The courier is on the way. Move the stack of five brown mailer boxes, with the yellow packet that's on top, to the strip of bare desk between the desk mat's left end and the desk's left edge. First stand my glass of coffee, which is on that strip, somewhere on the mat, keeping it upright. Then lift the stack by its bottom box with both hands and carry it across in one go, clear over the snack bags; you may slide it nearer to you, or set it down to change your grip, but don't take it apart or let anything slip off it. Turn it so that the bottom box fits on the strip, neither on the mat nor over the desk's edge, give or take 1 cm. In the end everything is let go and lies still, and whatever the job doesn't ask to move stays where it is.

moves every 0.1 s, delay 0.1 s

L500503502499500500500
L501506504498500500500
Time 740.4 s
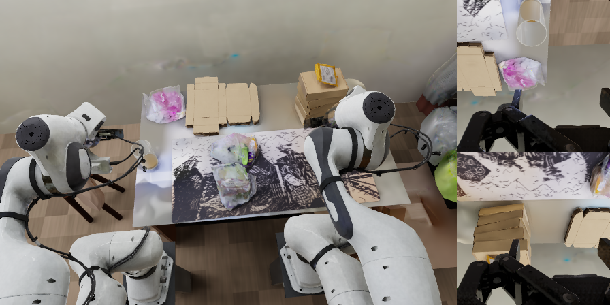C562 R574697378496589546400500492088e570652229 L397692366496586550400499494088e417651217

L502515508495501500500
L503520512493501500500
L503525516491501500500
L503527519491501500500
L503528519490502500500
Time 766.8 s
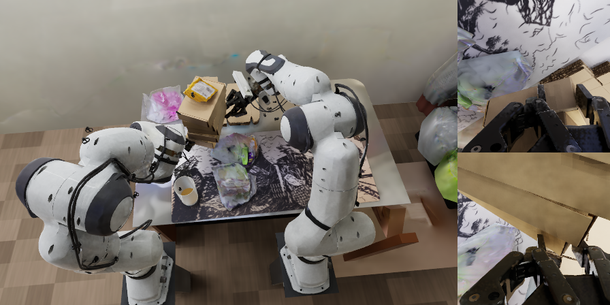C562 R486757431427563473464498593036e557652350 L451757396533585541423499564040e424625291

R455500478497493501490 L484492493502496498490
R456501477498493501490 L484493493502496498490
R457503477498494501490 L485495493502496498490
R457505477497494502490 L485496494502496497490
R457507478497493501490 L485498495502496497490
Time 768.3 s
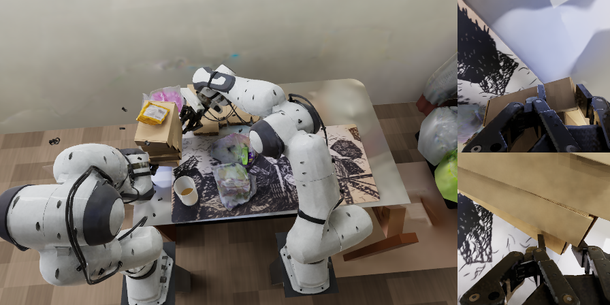C562 R435770416437563455441499581036e535674357 L410770373521585547409499542040e419624285

R462513479497494501490 L485506502503496498490
R465515479497494501490 L487509503503497498490
R470516480497494501490 L491510504503498498490
R478510483498496501490 L496506509503499497490
R482509484497497501490 L499504511504499498490
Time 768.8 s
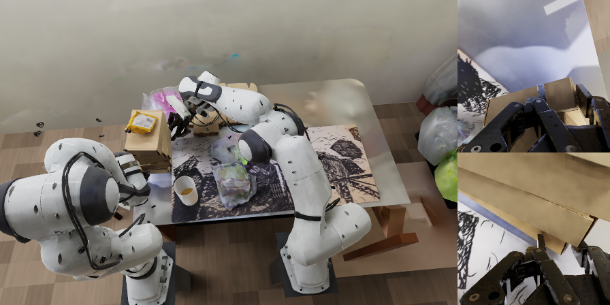C562 R424777413439563451437499577036e529685358 L401776369519586548407500537040e416625291

R485509484497497501490 L502505511504499498490
R484511484497497501490 L502506510503499498490
R485509485498497500490 L501504512503500498490
R489502486498497500490 L504499513504500498490
R490502486498498501490 L506498513504500498490
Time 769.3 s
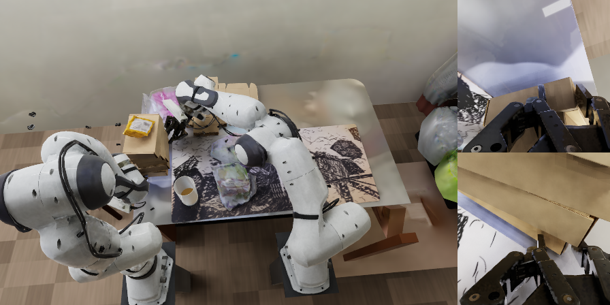C562 R421782413440563450435499576036e526691358 L399781368518586549406500535039e413626297

R491504485497498501490 L506500513503500498490
R490506485497498501490 L505502512503500498490
R488506485497498501490 L504502513503500498490
R490502485497498501490 L505499513504500498490
R491501486497498501490 L506497514504501499490
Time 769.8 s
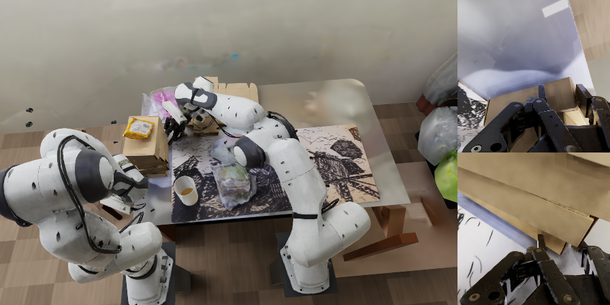C562 R420785412440563450435499576035e525694358 L398784367518586548406500535039e411627299

R492501486498498501490 L507497514504501499490
R492501486498498501490 L507497514503501498490
R492500485498498501490 L507497514503500498490
R492498486497498501490 L507495514503500498490
R492498485497498501490 L507495513503500498490
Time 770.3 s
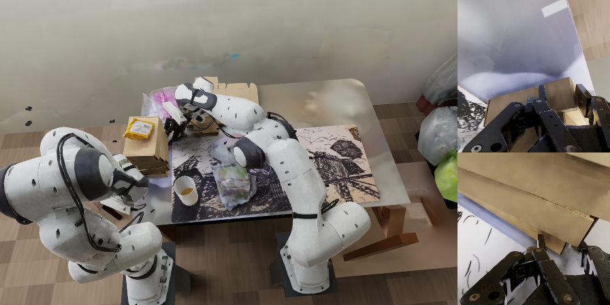C562 R420786412440563450435499576035e525695358 L398784367518585549406500535039e410627300

R492498485497498501490 L507495513503501498490
R492498485497498501490 L507495513503501498490
R492498485497498501490 L507495513503500498490
R492498485497498501490 L507495513503500498490
R492498485497498501490 L507495513503500498490
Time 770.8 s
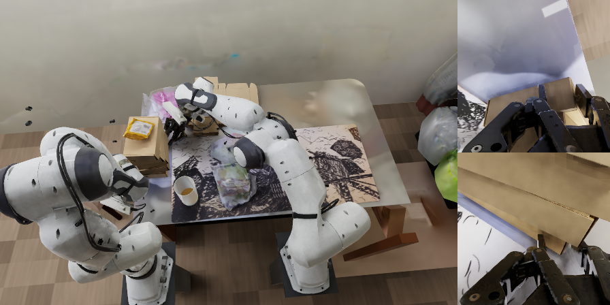C562 R420786412440562450435499576035e525695358 L399784367518586549406500535039e410628301

R492501485497498501490 L507497513503500498490
R492504485497498501490 L507500513503500498490
R493503486498498501514 L507500513503501498514
R493500488 L506498513504501499500
R494500489 L505495512504501499500
R496500491498498501493 L502496508503499499493
R500501496498499501487 L499498503502499499486
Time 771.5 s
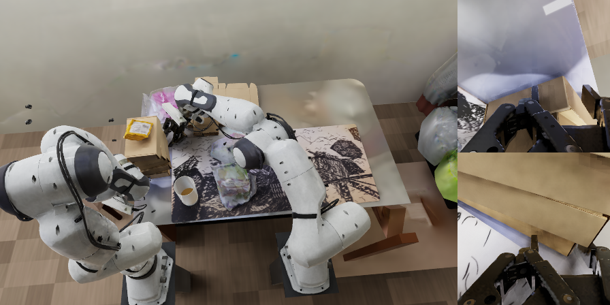C562 R419787412440562449435499576048e525697358 L400786368519585549407500536051e410628302

R502501499498498500489 L498499500502499499489
R503500501 L497498498
R504500506 L495498494
R508496510499500500510 L492496489501501500508
R511493513500500500510 L490496485500501500508
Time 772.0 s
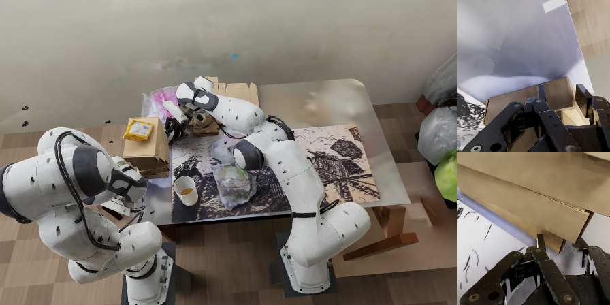C562 R422785415441561447434500575042e526698359 L397785365519584551406500535045e409627299

R516486510500500500520 L484491488500500500517
R519481506500500500512 L480488491500500500511
R522478503500500500523 L476486494500500500521
R521480502500500500514 L478487493500500500513
R514488501500500501512 L484491495500500500512
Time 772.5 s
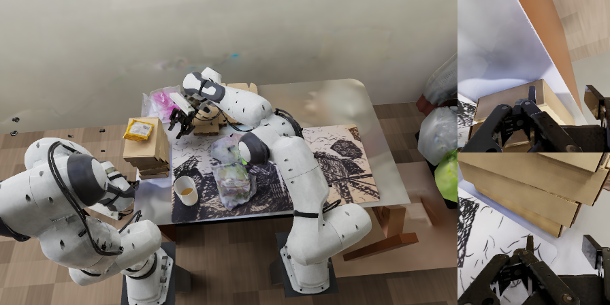C562 R431776419441561448434500575066e530692361 L387779362519584551406500535067e410626293

R510491500500500501517 L489493496500500499516
R509491501499500500512 L490495496499500499512
R510490502500500500511 L488494496500500500510
R509492502 L491495497
R507496500 L494496497
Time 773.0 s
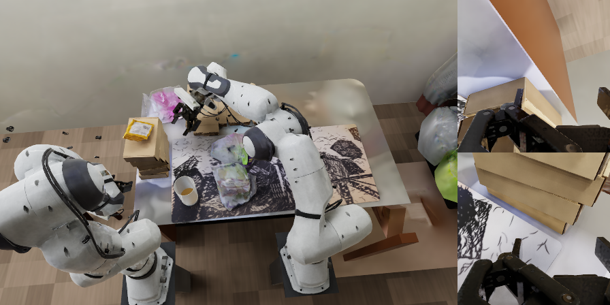C562 R435771419441561447433500575083e533685361 L381776361519584551406500535083e410625289

R504497500 L496497497
R504497500500500500505 L496497498500500500504
R505496501500500500505 L496498497
R506495501 L495497497
R505496501 L495497498
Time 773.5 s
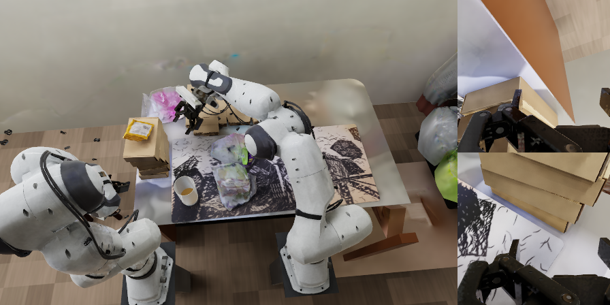C562 R437769420441561447433500575088e534683361 L378775361519584551406500535088e410625288

R503499499 L498498498
hold
hold
hold
hold
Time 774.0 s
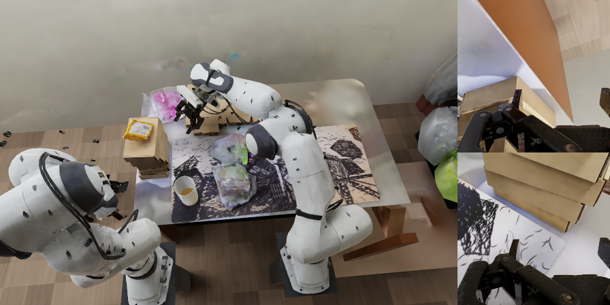C562 R438769420441561447433500574088e535682361 L378775361519584551406500535088e410625287

hold
hold
hold
hold
hold
hold
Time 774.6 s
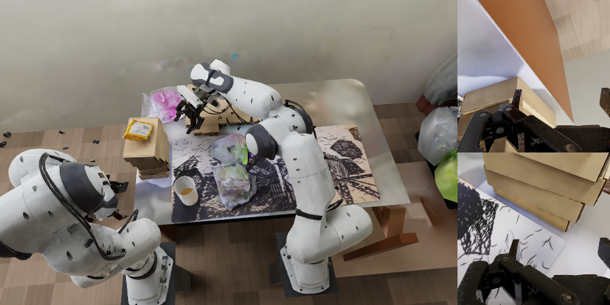C562 R438769420441561447433500575088e535682360 L378775360519584551406500535088e410625287

hold
hold
hold
hold
hold
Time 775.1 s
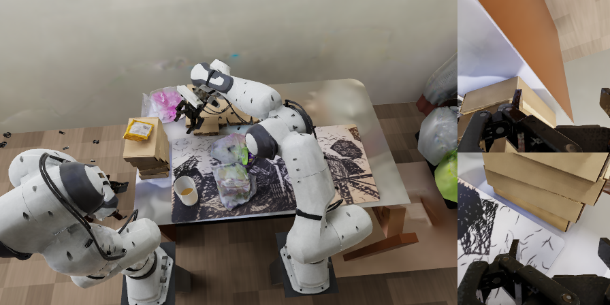C562 R438769420441561447433500575088e535682360 L378775360519584551406500535088e410625287

hold
hold
hold
hold
hold
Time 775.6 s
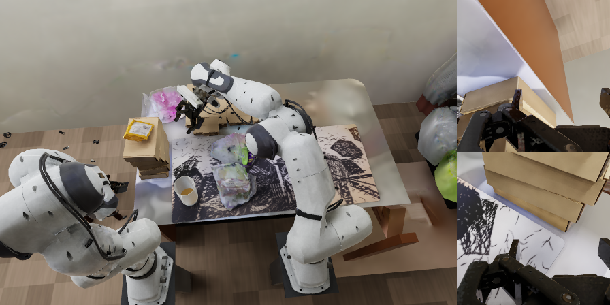C562 R438769420441561447433500575088e535682360 L378775360519584551406500535088e410625287

done
